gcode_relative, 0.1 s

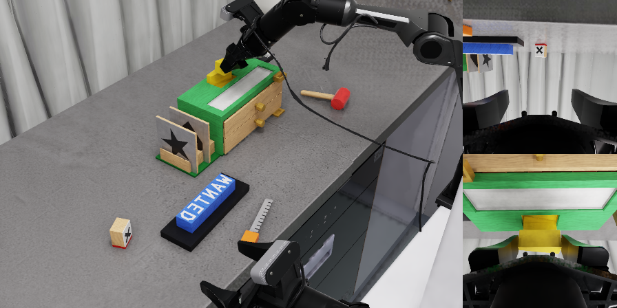R 506 -115 166, 64 5 -76, -6 100 2, 59. L 184 303 105, 99 2 -14, -2 100 -3, 89. Camera -188 752 806, 49 -60 -63, -78 -63 0

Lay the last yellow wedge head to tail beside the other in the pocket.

T1 G91 G1 X1.0 Y-0.2 Z-2.9 A0.0 B0.3 C0.0 S18.1
